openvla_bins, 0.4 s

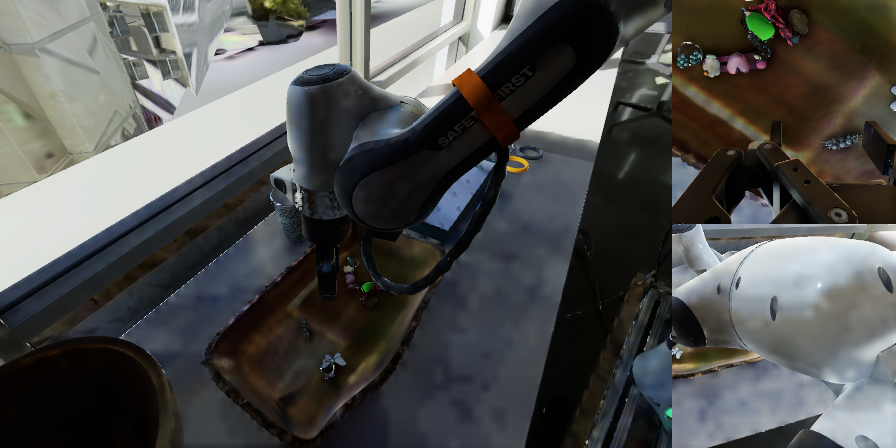R -12 98 615, 1 76 65, 1 65 -76, 63. Camera 574, -4 -75 -66

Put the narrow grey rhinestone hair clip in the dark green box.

116 141 119 127 113 114 180
